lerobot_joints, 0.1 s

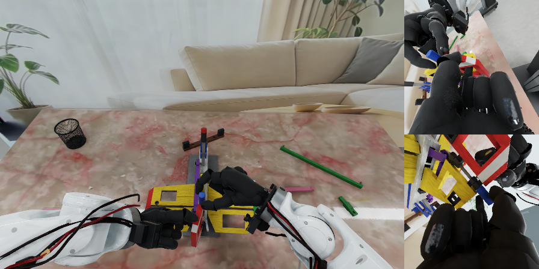R joints -97 -54 67 -108 -19 -24 8, 336 -15 220, -35 93 -9, -94 -35 4, 21, tips 2 -140 188, 11 -161 182, -26 -133 97, -14 -131 88, 7 -125 77. L joints 47 -30 -10 -127 -107 22 41, 291 0 190, 11 -99 1, 1 -1 -100, 27, tips -43 131 192, -35 153 185, -41 124 94, -31 126 85, -12 122 85. Camera 96 -12 689, 68 -1 -73, 0 -100 1
{"right_j1.pos": -96.9, "right_j2.pos": -54.4, "right_j3.pos": 66.8, "right_j4.pos": -108.4, "right_j5.pos": -18.9, "right_j6.pos": -24.0, "right_j7.pos": 8.2, "right_grip.pos": 24, "right_thumb_x.pos": 2.2, "right_thumb_y.pos": -140.1, "right_thumb_z.pos": 187.6, "right_index_x.pos": 11.1, "right_index_y.pos": -160.9, "right_index_z.pos": 182.5, "right_middle_x.pos": -26.1, "right_middle_y.pos": -133.2, "right_middle_z.pos": 96.6, "right_ring_x.pos": -13.6, "right_ring_y.pos": -130.6, "right_ring_z.pos": 87.8, "right_little_x.pos": 7.3, "right_little_y.pos": -125.0, "right_little_z.pos": 77.0, "left_j1.pos": 46.8, "left_j2.pos": -30.2, "left_j3.pos": -9.6, "left_j4.pos": -127.1, "left_j5.pos": -106.9, "left_j6.pos": 22.1, "left_j7.pos": 40.7, "left_grip.pos": 29, "left_thumb_x.pos": -42.9, "left_thumb_y.pos": 131.4, "left_thumb_z.pos": 192.2, "left_index_x.pos": -34.5, "left_index_y.pos": 152.8, "left_index_z.pos": 184.9, "left_middle_x.pos": -40.7, "left_middle_y.pos": 123.7, "left_middle_z.pos": 93.6, "left_ring_x.pos": -30.6, "left_ring_y.pos": 125.7, "left_ring_z.pos": 85.2, "left_little_x.pos": -12.0, "left_little_y.pos": 122.4, "left_little_z.pos": 84.7}

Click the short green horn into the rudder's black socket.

{"right_j1.pos": -96.8, "right_j2.pos": -53.4, "right_j3.pos": 67.7, "right_j4.pos": -107.8, "right_j5.pos": -17.4, "right_j6.pos": -25.6, "right_j7.pos": 8.3, "right_grip.pos": 32, "right_thumb_x.pos": 0.7, "right_thumb_y.pos": -138.5, "right_thumb_z.pos": 188.6, "right_index_x.pos": 10.1, "right_index_y.pos": -163.2, "right_index_z.pos": 183.9, "right_middle_x.pos": -26.1, "right_middle_y.pos": -133.2, "right_middle_z.pos": 96.6, "right_ring_x.pos": -13.7, "right_ring_y.pos": -130.7, "right_ring_z.pos": 87.8, "right_little_x.pos": 7.3, "right_little_y.pos": -125.0, "right_little_z.pos": 76.9, "left_j1.pos": 47.6, "left_j2.pos": -30.4, "left_j3.pos": -9.5, "left_j4.pos": -128.1, "left_j5.pos": -107.2, "left_j6.pos": 19.5, "left_j7.pos": 43.2, "left_grip.pos": 14, "left_thumb_x.pos": -43.1, "left_thumb_y.pos": 131.6, "left_thumb_z.pos": 192.1, "left_index_x.pos": -34.5, "left_index_y.pos": 152.9, "left_index_z.pos": 184.9, "left_middle_x.pos": -40.7, "left_middle_y.pos": 123.7, "left_middle_z.pos": 93.6, "left_ring_x.pos": -30.7, "left_ring_y.pos": 125.8, "left_ring_z.pos": 85.1, "left_little_x.pos": -12.0, "left_little_y.pos": 122.5, "left_little_z.pos": 84.7}
